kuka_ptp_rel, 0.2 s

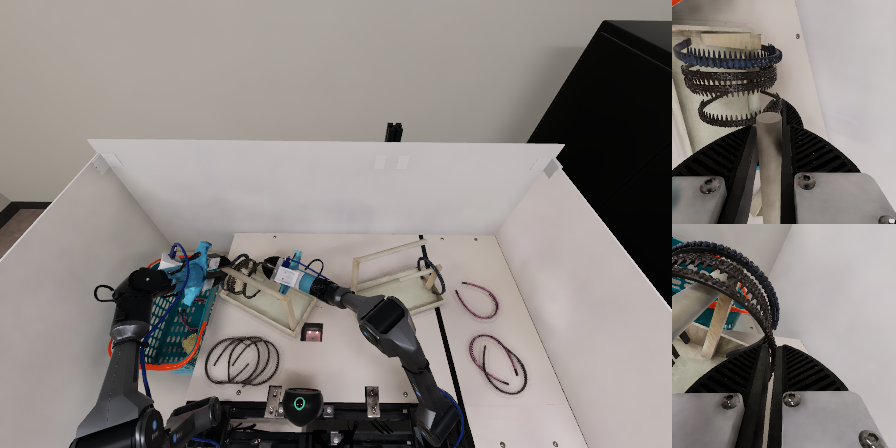R joints 40 130 -80 -31 -41 -7, 420 189 123, 48 87 -14, 80 -36 48, 4. L joints 17 71 -63 -35 57 -34, 334 274 242, 63 -31 -72, 64 -31 70, 17. Camera -61 -38 923, 64 0 -77, 1 -100 1

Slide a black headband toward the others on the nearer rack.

R: PTP_REL {A1 -0.25, A2 0.40, A3 -0.88, A4 -1.44, A5 0.02, A6 3.45}
R: GRIP(0.0)
L: GRIP(0.0)
